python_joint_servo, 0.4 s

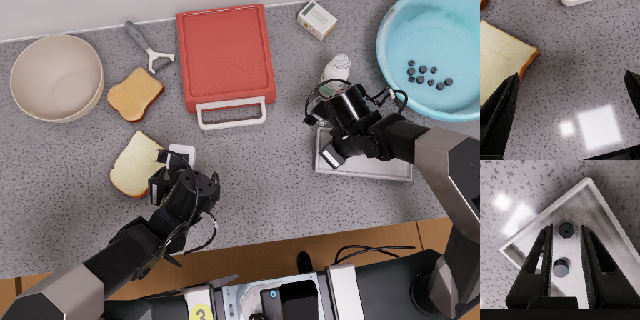R joints 25 111 -60 18 2 -13, 321 -172 49, 21 17 -96, 61 -79 -1, 22. L joints -48 92 -47 5 24 -23, 280 126 144, 62 -16 -77, -25 -97 0, 94. Camera 109 54 987, 22 -3 -98, -15 -99 0
right.servo_j([0.428, 1.944, -1.054, 0.311, 0.039, -0.220])
right.gripper.move(0.022)
left.servo_j([-0.836, 1.608, -0.821, 0.082, 0.411, -0.406])
left.gripper.move(0.094)

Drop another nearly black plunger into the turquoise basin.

right.servo_j([0.429, 1.966, -1.029, 0.275, 0.034, -0.226])
right.gripper.move(0.005)
left.gripper.move(0.095)
